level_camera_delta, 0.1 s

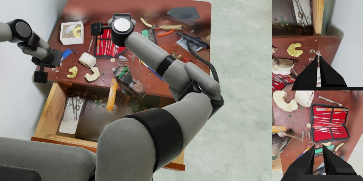R -81 627 501, -11 96 25, -1 -25 97, 22. L -379 696 430, -16 98 14, -98 -18 11, 5. Camera 747, -3 92 40, 100 4 0

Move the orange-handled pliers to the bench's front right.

R523503510503496499499 L501513500501501501495
